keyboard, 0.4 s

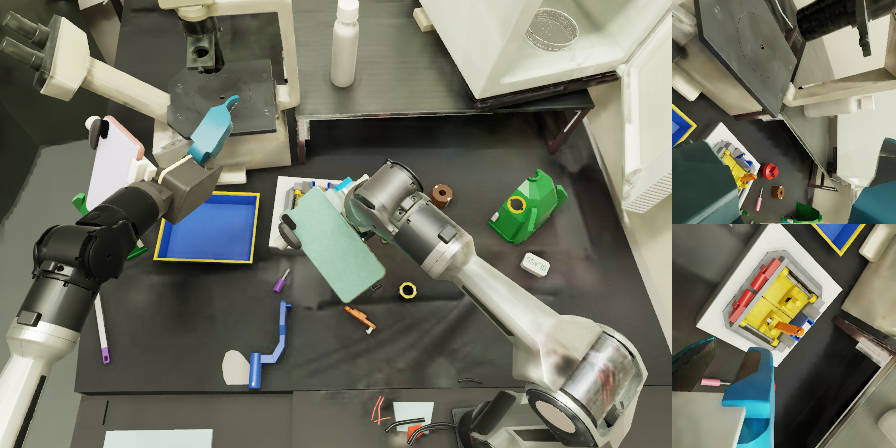R 51 679 366, -14 90 42, -58 -42 70, 29. L -149 571 428, 28 45 85, 43 -85 31, 22. Camera 846, 4 89 46, 100 -5 0

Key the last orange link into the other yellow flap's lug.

R> d26 f54 s63 k12 e25 j8
